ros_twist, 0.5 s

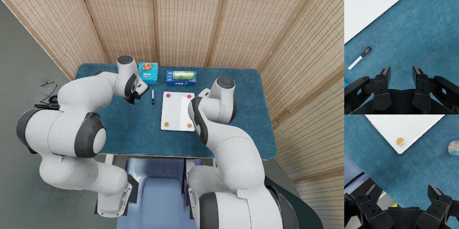R 332 -242 229, 1 0 -100, 75 -66 1, 85. L 463 171 181, 0 0 -100, -82 58 0, 39. Camera -119 -45 1124, 47 0 -88, 4 -100 2

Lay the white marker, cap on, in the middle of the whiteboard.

right_twist: {linear: {x: -0.001, y: 0.000, z: 0.007}, angular: {x: 0.00, y: 0.00, z: 0.00}}
right_gripper: {position: 0.085}
left_twist: {linear: {x: 0.106, y: -0.057, z: -0.093}, angular: {x: 0.00, y: 0.00, z: -0.48}}
left_gripper: {position: 0.038}
